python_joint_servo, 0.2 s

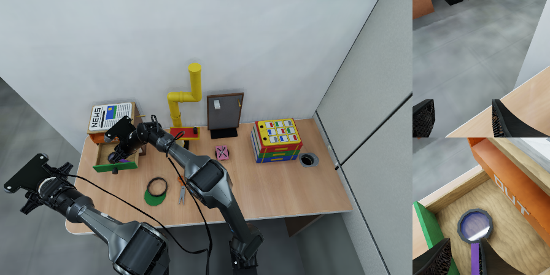R joints 39 118 -101 34 45 -32, 344 273 166, 15 68 -72, 85 -46 -25, 26. L joints 55 69 -56 2 32 -2, 195 454 250, 42 64 -64, 84 -55 1, 53. Camera -118 -34 916, 55 -2 -83, -7 -100 -2
right.servo_j([0.674, 2.062, -1.761, 0.599, 0.794, -0.551])
right.gripper.move(0.026)
left.servo_j([0.951, 1.200, -0.972, 0.031, 0.559, -0.041])
left.gripper.move(0.053)

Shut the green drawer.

right.servo_j([0.685, 2.030, -1.807, 0.556, 0.861, -0.498])
